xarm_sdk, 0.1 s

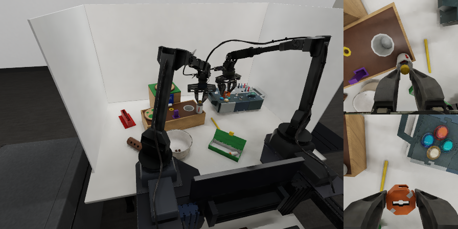R 372 -165 187, 0 0 -100, 22 -98 0, 44. L 350 -5 168, 11 -4 -99, -26 -96 1, 16. Camera -402 323 664, 79 -17 -59, -21 -98 0
right.set_servo_cartesian([371.8, -165.2, 187.1, -179.9, 0.2, 12.6])
right.set_gripper_position(550)
left.set_servo_cartesian([349.7, -5.3, 167.9, 179.2, -6.5, -15.2])
left.set_gripper_position(201)

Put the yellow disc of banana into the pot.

right.set_servo_cartesian([372.0, -165.1, 187.2, -179.9, 0.2, 12.6])
right.set_gripper_position(0)
left.set_servo_cartesian([348.5, -5.8, 162.8, 179.5, -6.0, -15.6])
left.set_gripper_position(117)
